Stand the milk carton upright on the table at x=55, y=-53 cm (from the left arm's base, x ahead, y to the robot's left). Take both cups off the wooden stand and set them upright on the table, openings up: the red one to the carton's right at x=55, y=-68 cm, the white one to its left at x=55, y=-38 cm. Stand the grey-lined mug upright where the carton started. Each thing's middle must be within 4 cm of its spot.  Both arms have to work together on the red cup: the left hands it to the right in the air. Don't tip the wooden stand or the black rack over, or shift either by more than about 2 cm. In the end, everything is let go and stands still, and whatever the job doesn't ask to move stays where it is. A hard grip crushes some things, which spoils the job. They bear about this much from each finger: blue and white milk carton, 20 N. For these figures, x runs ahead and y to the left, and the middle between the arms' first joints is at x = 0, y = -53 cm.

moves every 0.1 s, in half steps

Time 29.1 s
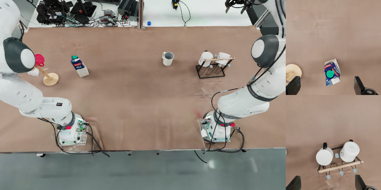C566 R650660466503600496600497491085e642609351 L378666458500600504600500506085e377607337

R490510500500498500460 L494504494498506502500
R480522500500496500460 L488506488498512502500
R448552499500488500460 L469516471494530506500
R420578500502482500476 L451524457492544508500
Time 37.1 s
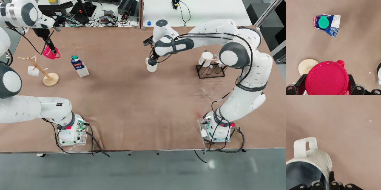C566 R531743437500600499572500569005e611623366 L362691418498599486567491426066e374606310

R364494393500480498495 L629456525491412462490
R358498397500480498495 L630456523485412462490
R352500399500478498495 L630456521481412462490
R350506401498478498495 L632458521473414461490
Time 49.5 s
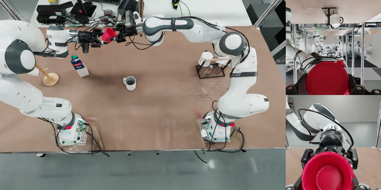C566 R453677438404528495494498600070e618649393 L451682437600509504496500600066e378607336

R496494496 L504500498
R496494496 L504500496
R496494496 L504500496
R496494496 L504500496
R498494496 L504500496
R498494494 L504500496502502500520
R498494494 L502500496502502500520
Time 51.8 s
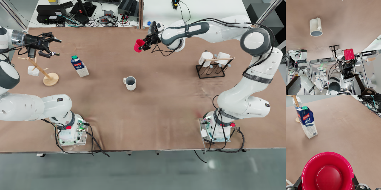C566 R504715451424564513523508597070e637630382 L380679410588546510497485599085e374606307

R677624540499538452490 L328492406509494534500
R675618540499538454490 L324492408509496534500
R671616540501536456490 L320496414509496536500
R667612538501534456490 L318502420509496536500
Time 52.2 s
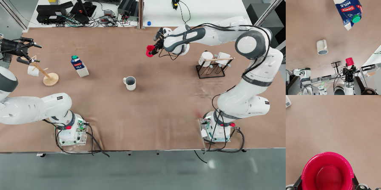C566 R526736457443580520540506591070e631625377 L354678398578560516498478598085e375607301

R641616531503528464490 L316512430509496536500
R617622525503524470490 L313520438509496538500
R580612514504514482490 L309538456507496538500
R550606509506508490490 L305556474507496540500
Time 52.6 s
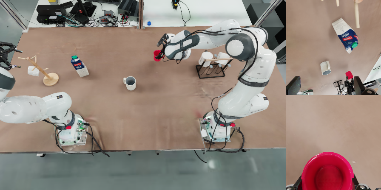C566 R540754460457587524549500587070e624627377 L328680389564573523500469595085e374607301

R530588509506504496490 L308580498505498538500
R524576511506504498490 L312598518503498538500
R522556514506502498490 L319616534501498536500
R520542518506502498490 L327626542499498534500
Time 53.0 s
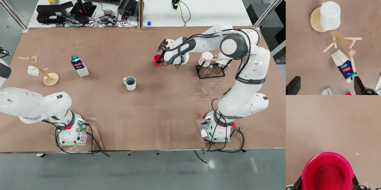C566 R541765458458588524550500586070e622633382 L302692393547583530505464593085e368606311

R518524520506502500490 L357640553499498528500
R518512520508502500490 L383648561501496524500
R520506516506502498516 L437654561502496514500
R522504514506500498516 L481654556500496508500
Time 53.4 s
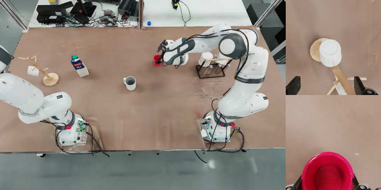C566 R541767459458587525551500586072e622634384 L288713402536588531509463593085e361608327

R522504512506500498515 L507626538
R522502512506500498511 L517598524
R530490507506500498500 L510556510
R536476503506500498500 L500526500
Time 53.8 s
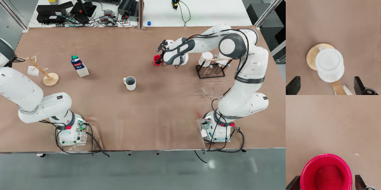C566 R540767459458587525551500586085e622634383 L291727407536589529510465593085e358610335

R554440491506500498500 L494510494
R570406480 L492508494
R579402472504500496500 L492508494
R583412464504498494500 L494508494
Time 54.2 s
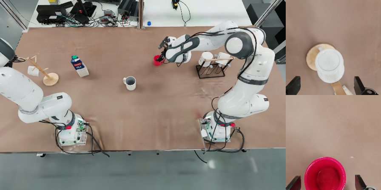C566 R542758460456586527552500586085e626630381 L291727407535589530510465593085e358610335

R573444466502498492500 L494508494
R559474471502500492500 L494508494
R547494477500500492500 L494508494
R538500483 L494508494
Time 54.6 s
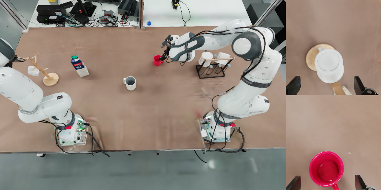C566 R547751457457586527551499586085e630624375 L291727407535589530510464593085e358610335

R536500487 L494508492
R536498491 L494506492
R536498491 L496504492
R536496491 L496502496
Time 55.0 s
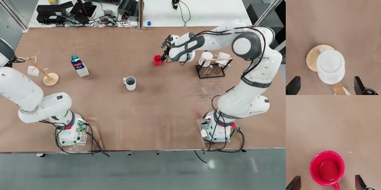C566 R547752457457586526551499586085e630624375 L290728406535588531508464593085e358610335

R536496491
R536496491
R536496493
R536496493
R534496493
R532496495
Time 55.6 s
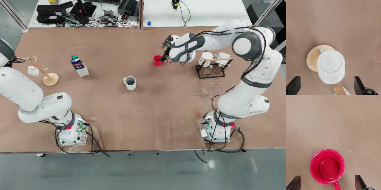C566 R547752456457587526551499586085e630624375 L290728406535588531508464593085e358610335

R530496495
R530496497
R530494497
R530494497
R530494497
R530494497
R530494497
R526496497
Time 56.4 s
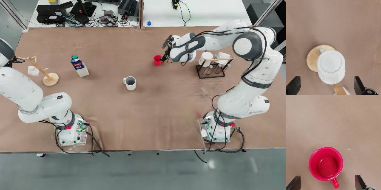C566 R549752456458587527551498586085e630623374 L290728406535588531508464593085e358610335

R518496496
R508498496
hold
hold
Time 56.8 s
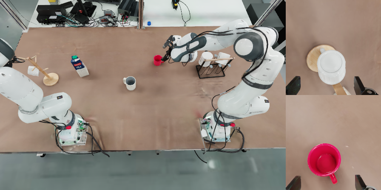C566 R551751456459587527551497586085e631622373 L290728406535588531508464593085e358610335

hold
hold
hold
hold
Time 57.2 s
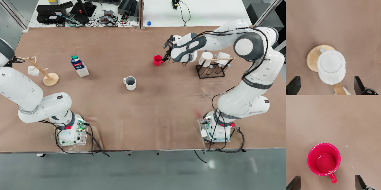C566 R551751456459587527552498586085e631622373 L290728406535588531508464593085e358610335

hold
R496500500
R496500500 L506516508
L514532514500502498500
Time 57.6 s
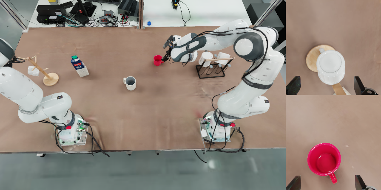C566 R551751456459587527551497586085e630622373 L290729407535588532508463593085e357610336

L523560525500504496500
L529582531
L529586527
L528580521
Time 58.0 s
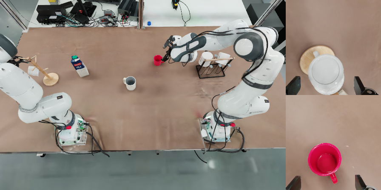C566 R551751455459587527551497586085e630622373 L294739412538587532509463592085e355613343

L526562515
L524548511
L518526504
L514512498
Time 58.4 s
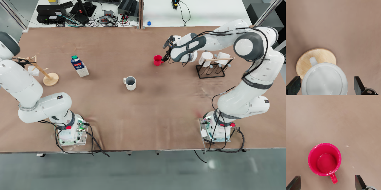C566 R551751455459587527551497586085e630622373 L296746414538587531509463593085e354615348

L510502496500500502460
L508498494500500502460
L508498494500500502460
L508498494500500500460
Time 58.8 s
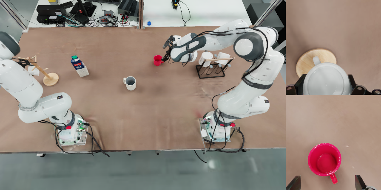C566 R551751456459587527551497586085e630622373 L296747414538587531509464593067e354615349

L508498494500500500460
L508498494500500500460
L508498494500500500460
L508498494
L508498494
L508498494
L508498494
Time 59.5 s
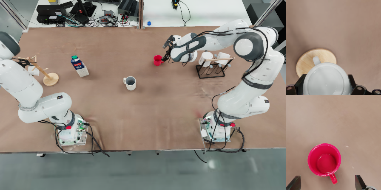C566 R551751456459587527551497586085e631622373 L296747414538587531509464593067e354615349

R488490498502498504500 L502482494
R478480495502496508500 L496464494
R450448489506488518500 L466436491
R432422486507484528500 L438408489
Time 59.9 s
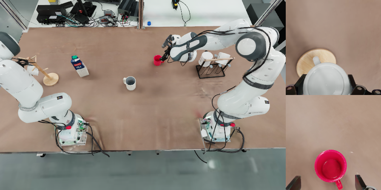C566 R546746454454585526548499588085e633621373 L295744414538587532509463592067e354615348

R410396482509478536500 L415382472
R396384480509476542500 L403370458496502496490
R386378477511474546500 L426356422492500490490
R378374477511474550500 L452348395488500486490
